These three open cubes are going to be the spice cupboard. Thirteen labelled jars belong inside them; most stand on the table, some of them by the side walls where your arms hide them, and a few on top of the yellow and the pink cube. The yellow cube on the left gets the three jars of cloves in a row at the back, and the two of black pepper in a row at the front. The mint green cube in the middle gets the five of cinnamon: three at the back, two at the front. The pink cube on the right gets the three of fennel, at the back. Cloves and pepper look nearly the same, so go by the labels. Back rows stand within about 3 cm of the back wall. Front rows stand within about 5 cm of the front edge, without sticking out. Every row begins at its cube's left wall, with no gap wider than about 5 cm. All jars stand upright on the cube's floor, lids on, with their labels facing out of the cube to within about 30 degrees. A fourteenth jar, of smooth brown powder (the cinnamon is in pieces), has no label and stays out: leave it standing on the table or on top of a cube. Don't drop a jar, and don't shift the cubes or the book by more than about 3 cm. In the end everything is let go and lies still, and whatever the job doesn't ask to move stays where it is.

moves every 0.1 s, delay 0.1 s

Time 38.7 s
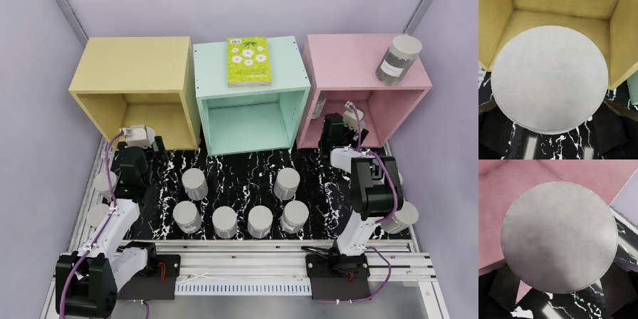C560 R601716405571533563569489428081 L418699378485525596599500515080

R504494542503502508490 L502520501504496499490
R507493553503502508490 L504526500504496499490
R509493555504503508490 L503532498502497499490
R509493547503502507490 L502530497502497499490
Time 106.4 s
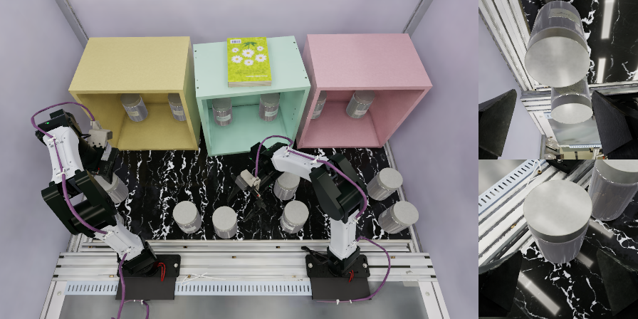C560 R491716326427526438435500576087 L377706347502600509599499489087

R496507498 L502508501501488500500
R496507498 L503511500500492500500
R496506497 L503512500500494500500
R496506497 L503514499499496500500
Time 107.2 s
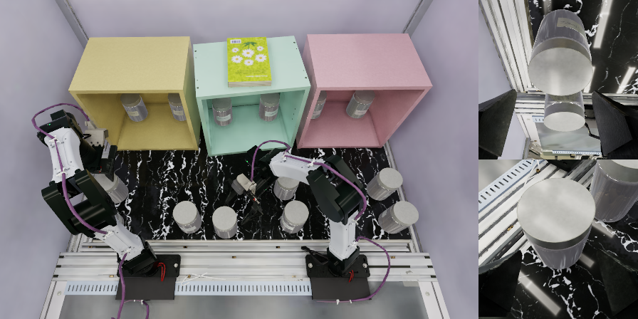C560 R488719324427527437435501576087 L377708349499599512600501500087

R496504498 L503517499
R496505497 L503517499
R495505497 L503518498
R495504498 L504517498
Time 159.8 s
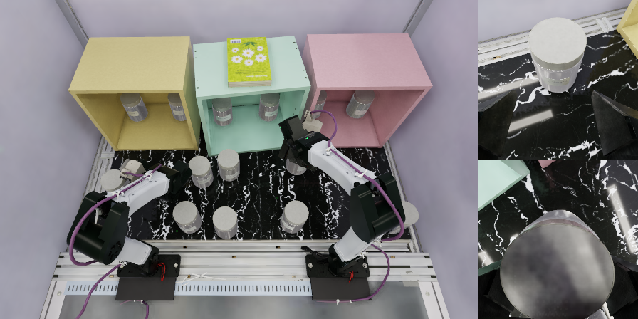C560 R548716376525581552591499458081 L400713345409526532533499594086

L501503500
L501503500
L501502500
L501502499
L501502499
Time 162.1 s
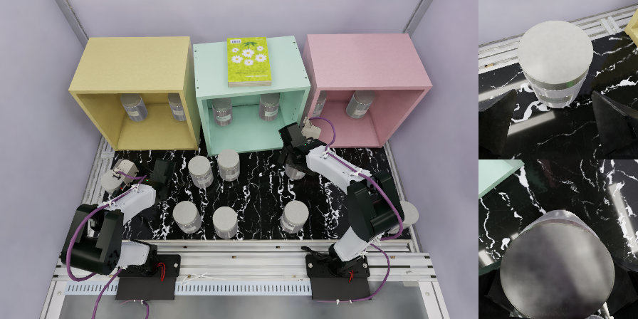C560 R548723375525582552591500458081 L390720349409526532534501594086

R499507504 L486508516504502499500
R499504502 L486509515503502499500
R500502502 L490507513502502500500
L492507512502502500500
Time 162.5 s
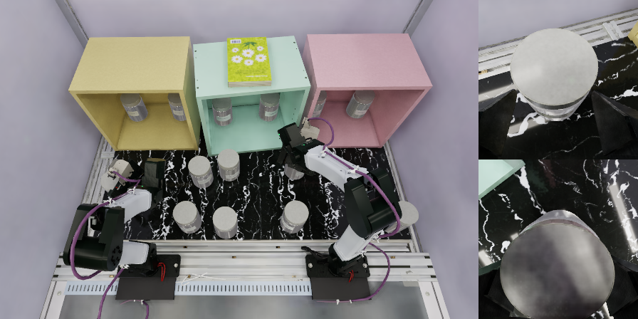C560 R548725375525582552591499458081 L385723351409526532534500594086

L493506510502502500500
L492508508
L494507506
L495507505
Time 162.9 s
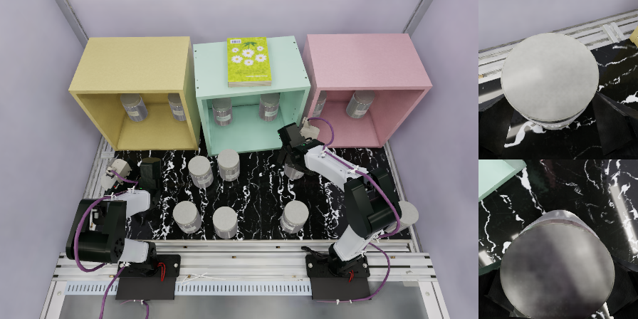C560 R548725376524582552591500458081 L383725352409526533534501594086

L495507504501501499500
L494508502
L495508501500500499500
L497506502
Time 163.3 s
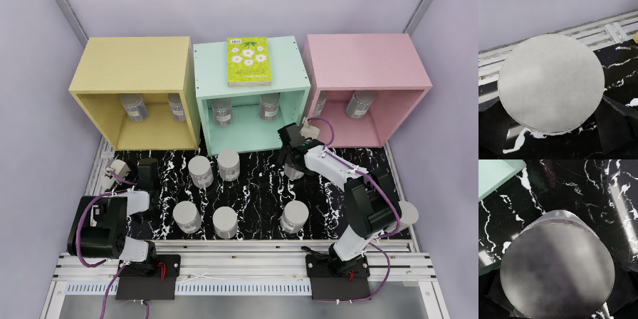C560 R548725376524582552591500458081 L382726352409526532534501594086

L499504503
L499503503
L500503502
L500503502
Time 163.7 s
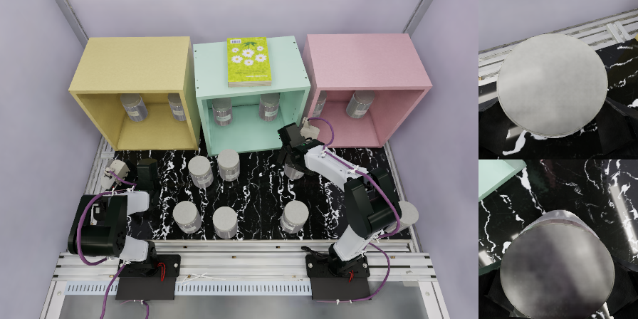C560 R548725376524582552591500458081 L381726352409526533534501594086

L500503502
L500502501
hold
hold
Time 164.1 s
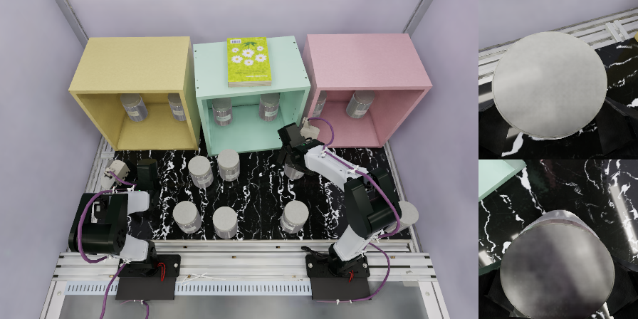C560 R548725376524582552591500458081 L381727353409526533535500594086

hold
R501500499499500500514 L500500500500499500463
R501500499499500500507 L500500500500499500463
R501500499499500500506 L500500500500500500470
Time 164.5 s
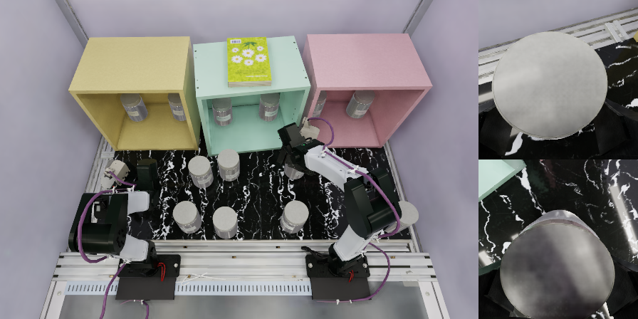C560 R548725376525582552591499458083 L381727353409526533535500594080

L500500499500500500470
L500500499500500500470
hold
hold
R500492489497501499500 L500491496496500500490
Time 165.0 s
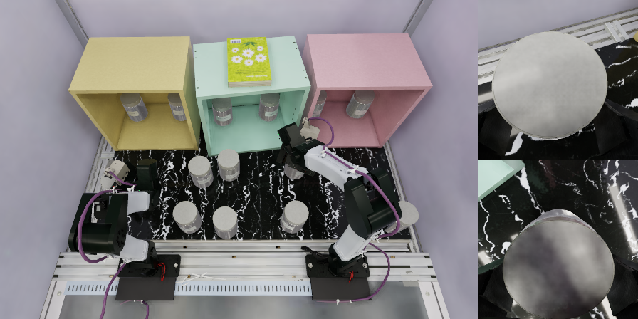C560 R548725375525582552591499458086 L381727353409526533535500594080

R500484478496502498500 L500483492493500500490
R496469470496502498500 L501469496494502500490
R491452467 L503457506498504500490
R486440474504501501500 L506457517503508500490
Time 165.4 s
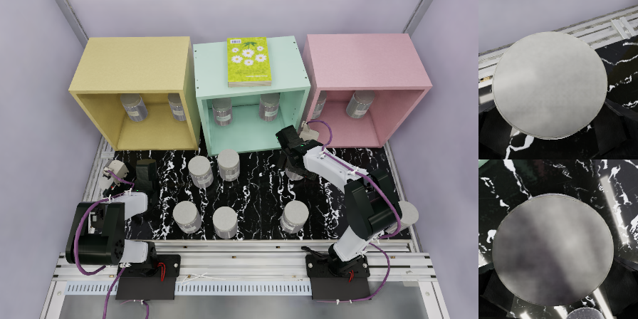C560 R547723367528585545591492459086 L382722350410528533536504593080

R484437480508501502500 L508464521503512500490
R489453485507501501500 L508477518501511501490
R486466489508498500500 L512480521501515501490
R482473493511495500500 L516478526503519501490
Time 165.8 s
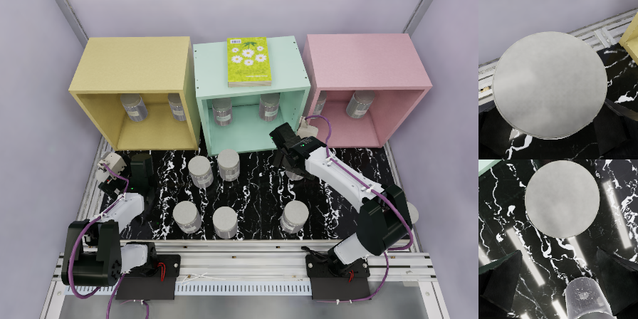C560 R543709363526582551592495460086 L383716353413529540543505590080

R475476496514491500500 L520474531506525501490
R470476498518488500500 L524473534507529501490
R466480499520485500500 L527475535508531502490
R464486498521483499500 L529476537508532503490
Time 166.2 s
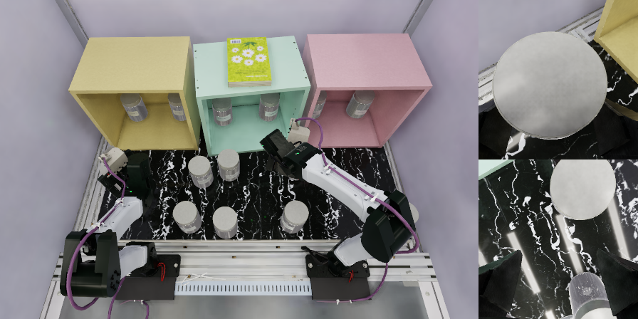C560 R534704360520575563596498471086 L388712360424528558562502579080

R462489497522481499500 L529475538511532504490
R460488498523480500500 L529472539514532504490
R459486499523480502500 L528469541518531505490
R458483500524480504500 L527465543521530505490
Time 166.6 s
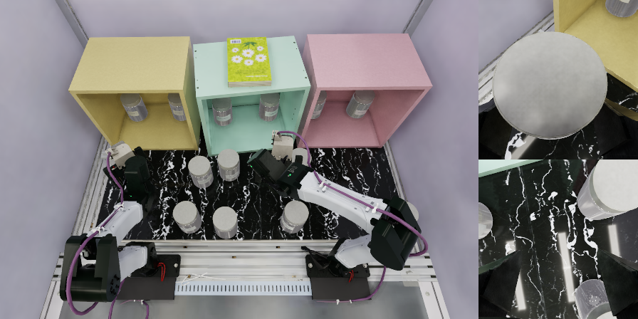C560 R525706356510566575599497490086 L394711367440526576579501561080

R457482500524479506500 L527469547521530505490
R456482499524479507500 L529475549521531505490
R458481499522481508500 L527483551516528504490
R461480500521483509500 L525486552511526503490
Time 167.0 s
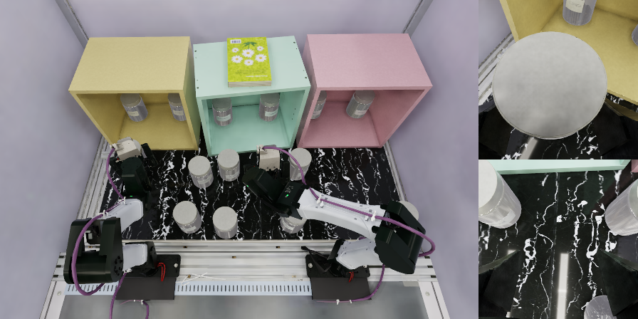C560 R513707353489551585599497514086 L400713380463519591593498538080

R464480500519484509500 L522484553508523502490
R469482500517486509500 L518475560508520501490
R471483499515487509500 L515470564507518501490
R472485498513487508500 L513475561503517501490
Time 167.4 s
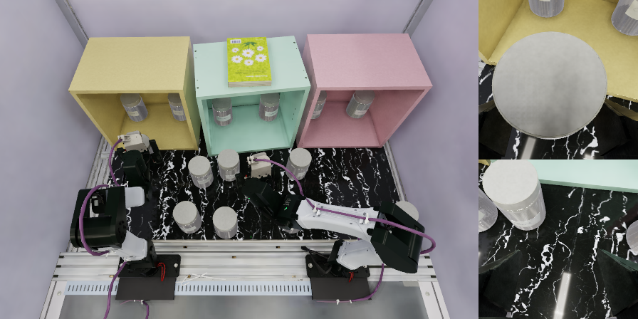C560 R505707353476539589596498527086 L404718392479523595597497522080

R474488497511488508500 L511480558500515501490
R474492497509488507500 L510484556498514501490
R474495496507488507500 L510486556497514502490
R478495496505490506500 L508486541499511502490
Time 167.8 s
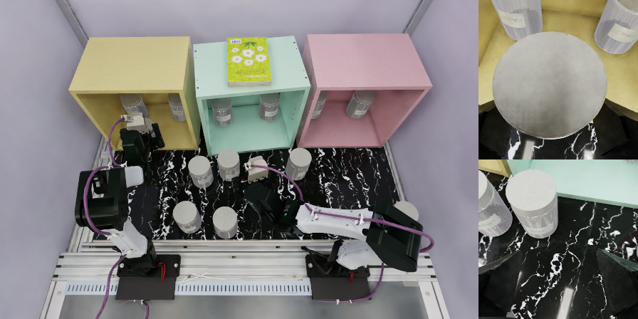C560 R501706353469531590594498533086 L406717408490529595599497512080

R478498499505490506500 L507483538501510502490
R478500502505491506500 L505482535502508502490
R477503503505491505500 L504479539504507502490
R480503504504491505500 L503477539505507502490
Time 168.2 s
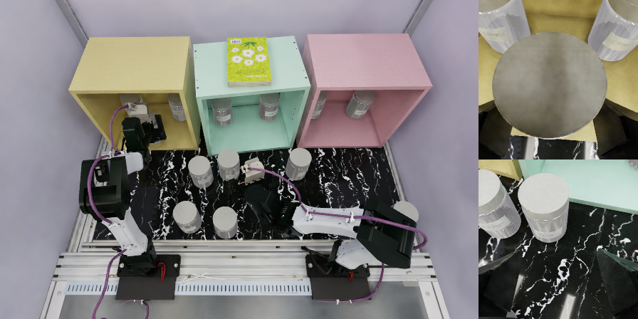C560 R498707353465528589593499537086 L407718415495534594600498506080

R483497503504492505500 L503477529506506502490
R487497504503494505500 L503476525507505502490
R489499505502495504500 L502476523508504502490
R492503505501496503500 L501475524508503502490
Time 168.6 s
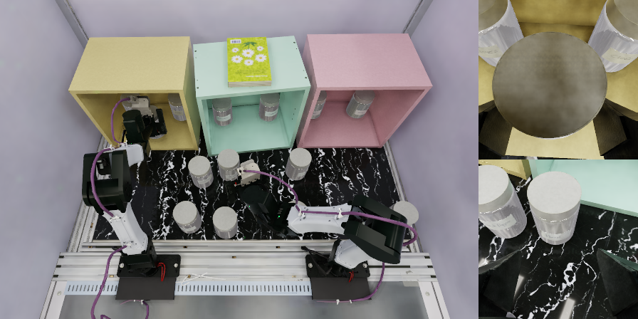C560 R495710354461527588591498541086 L407719421497535593600498504080

R493504505500497502500 L501474525509503502490
R492502505500497502500 L501473524509503502490
R492502505500497503500 L502472523510503502490
R491501506501497503500 L502472523510503502490
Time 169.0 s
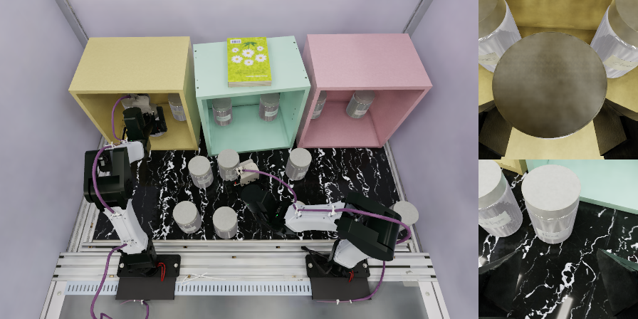C560 R495713355462529588591497540086 L407719424497535594600498504080

R490497505501496504500 L502473521509503502490
R489493503502496505500 L502472520509503502490
R489490502502496505500 L503472517509503502490
R489489502502496505500 L503472516509503502490
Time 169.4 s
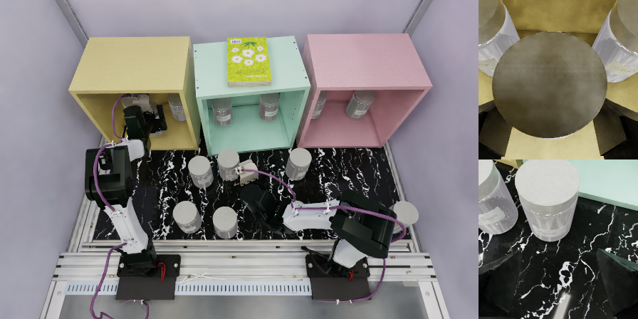C560 R495716356463530588591496540086 L407719426497535594600498504080

R490490502502496505500 L503473515509503502490
R490490501502496505500 L503473515509503502490
R491490502502497505500 L503475514509503502490
R493492501501498503500 L503480510507503501490
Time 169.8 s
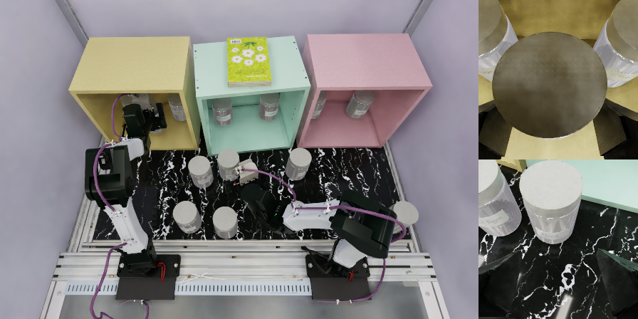C560 R494714356460529587591498542086 L407716428498532595600499502080

R496495501 L502487506505502501490
R498497501 L502493503503501500490
R498497501 L500496501
R499497501 L500498501
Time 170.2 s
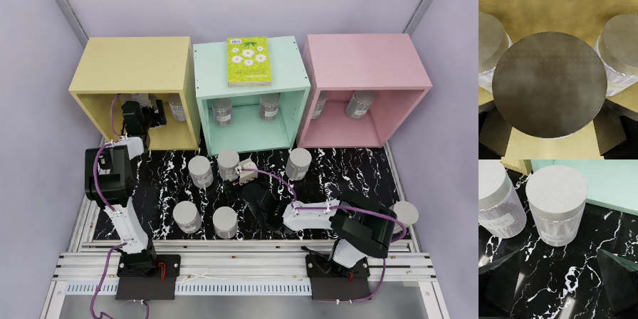C560 R493714356459528587590499543086 L407713430500528596600500501080

R499497501
R499498501
hold
hold
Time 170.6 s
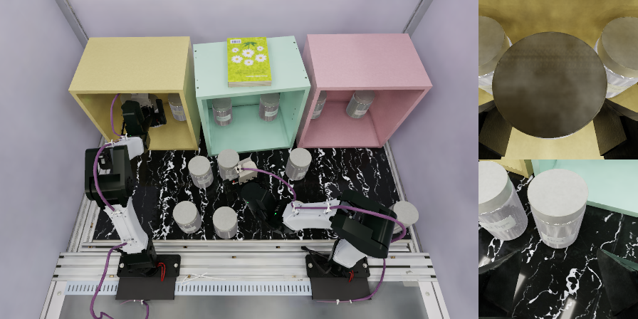C560 R492713357458527587590499543086 L407712430500527596600500500080

R501501500
R502502499
R502502499
R502502499
R502502499
R502502499
R501502499
R501501500
hold
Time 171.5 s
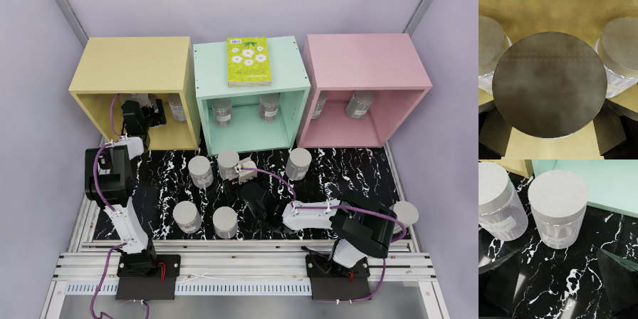C560 R493713357459527587590499543086 L407712430500527596600500500080

hold
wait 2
R494504509501499502500 L500505509
R488507518502498503500 L500510519
R482515529502498503500 L499515529
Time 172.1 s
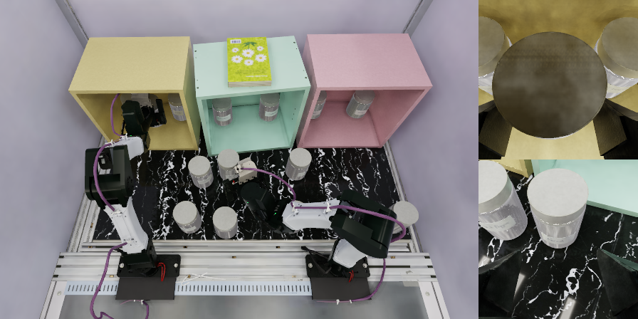C560 R493715358460528587590499543086 L407712432500526596600500500080

R478515533502497503500 L499519531
R478508528502496504500 L499516524
R479503523503496505500 L499510519
R481500519503496505500 L500505514
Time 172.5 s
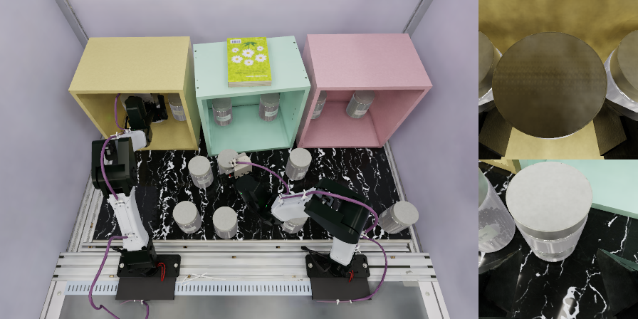C560 R490723367461530587591498541086 L406718441500527596600500500080

R482502517503496504500 L501503513
R485503515502497503500 L501505510
R488501511502497503500 L501508506
R489499510502497503500 L502511503497500499490
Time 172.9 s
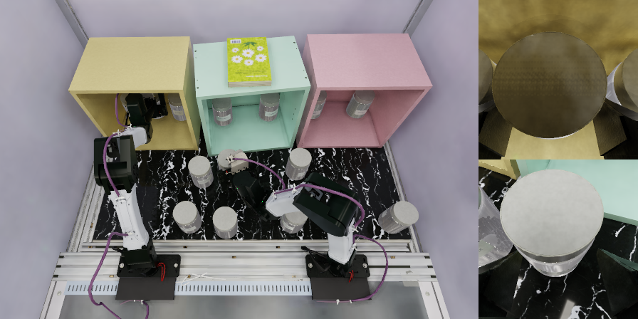C560 R487725371461529587591498541086 L406717445500525597600500500080

R490498509502497503500 L502511502497500500490
R490500510502497502500 L502511503
R491501510501498502500 L502510503
R492502509 L502510504
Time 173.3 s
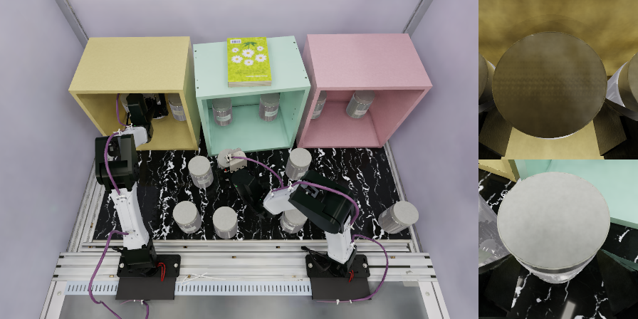C560 R485727373461529587591498542086 L405719446500525597600500500080

R492501508 L502509503
R493500506501498502500 L502507502
R494498504501498502500 L503505500
R494497503501497502500 L503504500
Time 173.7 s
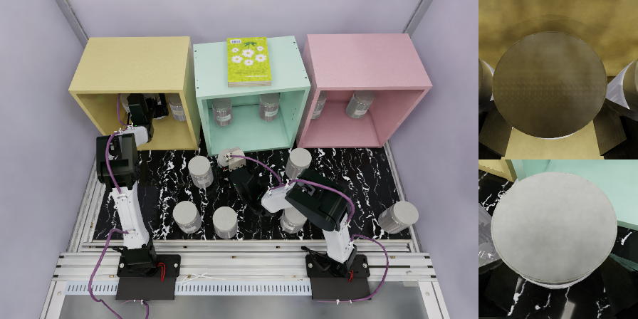C560 R485728375461529587591498541086 L405720447500526597600500500080

R494496503502497502500 L503504500
R494496503502497502500 L503504500
R494496502502498502500 L502504500
R495496502501498502500 L501503499
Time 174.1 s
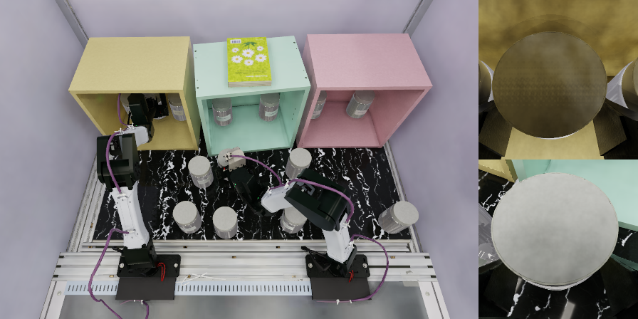C560 R485728375460529587591498542086 L406721447500526597600500500080

R496497501 L500503499
R497497501 L499501499
hold
hold
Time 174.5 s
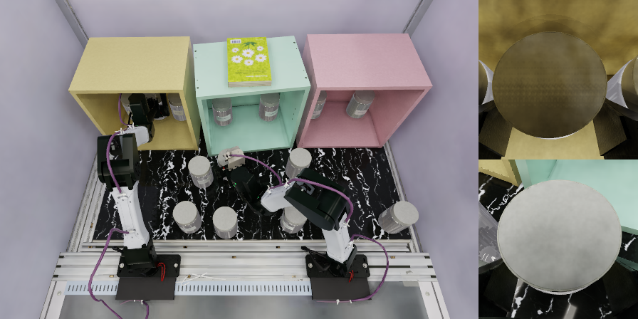C560 R483727375458528587590499543086 L406721447500527596600500500080

hold
hold
hold
R501501500500500500463 L500499500500500500514
R501501500500500500463 L500499500500500500508
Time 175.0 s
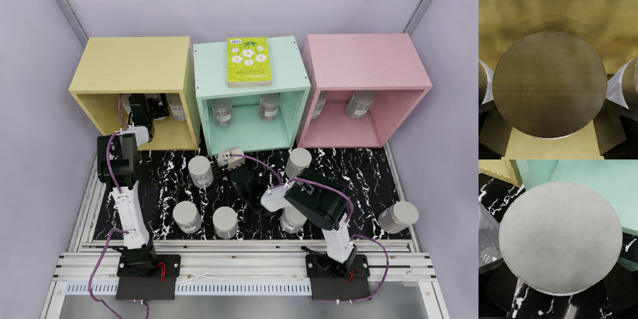C560 R483727375458528587590500544083 L406721446500527596600500500080

R501501499500500500471 L500499500500500500507
R501501499500500500470
R501501499500500500470
hold
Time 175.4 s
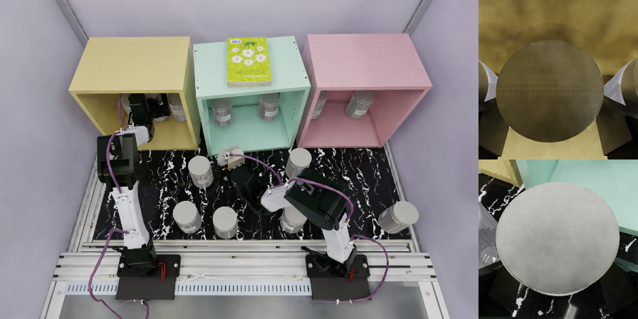C560 R483727376458528587590499544080 L406721447500527596600500500086

hold
R504495498498501497490 L499498492501500500500
R506489496497501495490 L499495484
R507474497497502495490 L499493473
R508460498497502495490 L499490464
R506455500498503498490 L499481469503500500500
R505444505501504501490 L499474469505500500500
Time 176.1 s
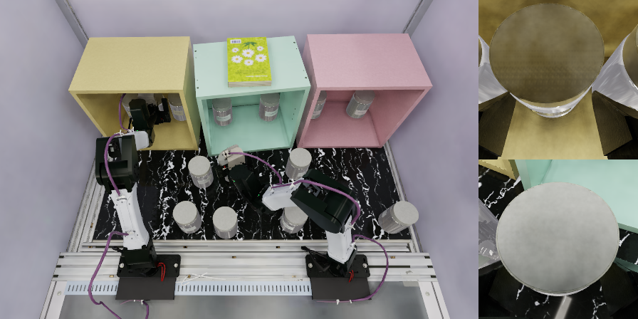C560 R485725374460534585590496544080 L407724439500531595600500501086

R505440508503506504490 L498476465505499500500
R517441506503507503490 L500483457502498500500
R528442504503507503490 L501485455500496500500
R529450502503507503490 L501486465501496500500
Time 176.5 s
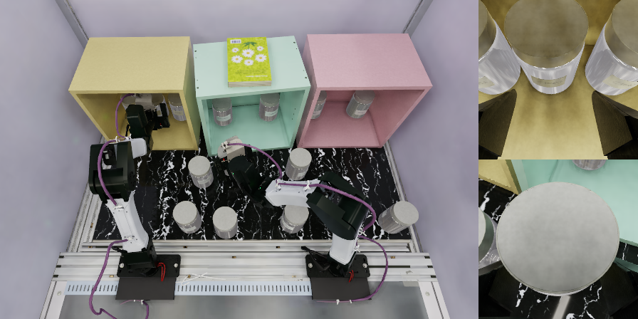C560 R487712375462534586591495542080 L408719428499530595600500501086

R535454500503507503490 L503485467501495500500
R538462496502506502490 L505488465499495499500
R545468492500505501490 L510492460498495499500
R538477492500504500490 L509494468498496499500
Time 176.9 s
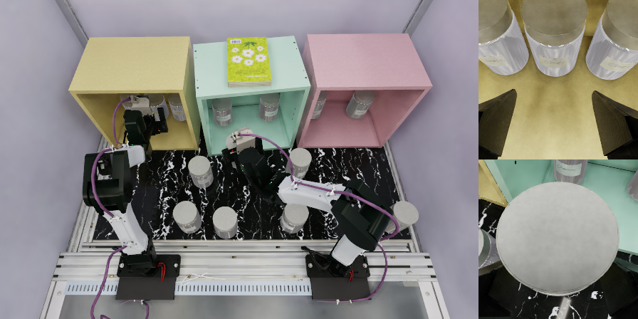C560 R496701376466531589593497537080 L408715419494529596600500506086

R537478491500503501490 L509496467497496499500
R536480489500502501490 L508500464495495499500
R542481487 L510504456493494498500
R535483489 L509504463494495498500
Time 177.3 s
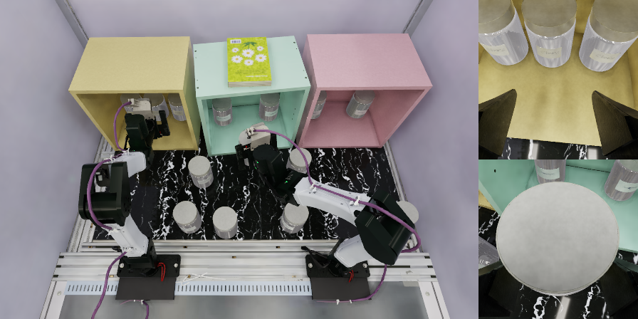C560 R505696375468531590594498534080 L411711413492529595600500508086

R535480491500501500490 L509502464494494499500
R535483491500501500490 L508505462493493499500
R543487490 L510509454491492499500
R535490491 L507510462492494499500
